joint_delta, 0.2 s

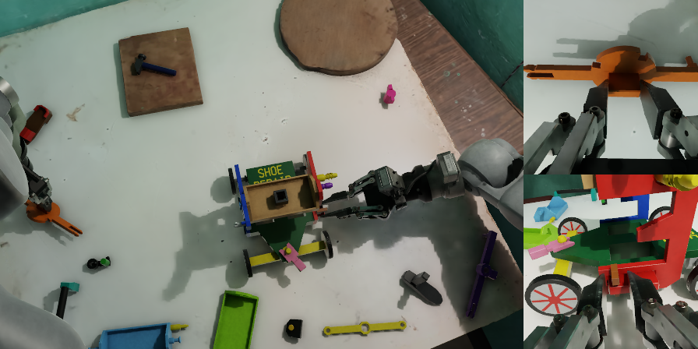R joints -1 53 -63 66 57 23 -61, 430 39 47, -24 92 -30, 97 26 1, 22. L joints 125 60 -12 -68 77 -23 -48, 409 573 40, -19 5 -98, 45 89 -4, 28. Camera 183 140 922, 33 2 -94, 6 -100 0

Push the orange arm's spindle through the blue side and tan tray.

R503485502501506504486501 L484502507493502499493472
